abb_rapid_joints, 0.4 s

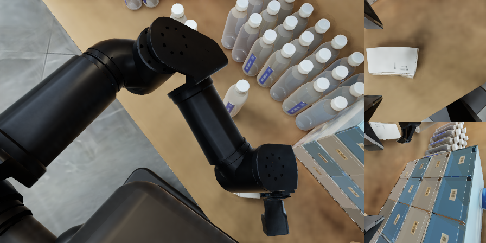R joints 53 -9 -41 -160 -20 52 32, 261 -333 205, 79 21 -58, 27 -96 2, 107. L joints -75 1 -112 -104 3 56 -61, 291 -104 62, 0 0 -100, -64 77 0, 107. Camera 158 32 806, 19 14 -97, 58 -81 0
T_ROB_R: MoveAbsJ [53.3,-9.0,-41.4,-160.4,-20.5,52.1,31.9], vmax, fine, tool0;
T_ROB_R: g_MoveTo 106.6;
T_ROB_L: MoveAbsJ [-75.1,0.7,-111.8,-103.6,3.4,55.7,-61.0], vmax, fine, tool0;
T_ROB_L: g_MoveTo 106.6;

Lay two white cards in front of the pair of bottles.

T_ROB_L: MoveAbsJ [-74.2,0.7,-111.9,-102.5,2.7,55.1,-61.1], vmax, fine, tool0;
T_ROB_L: g_MoveTo 85.2;
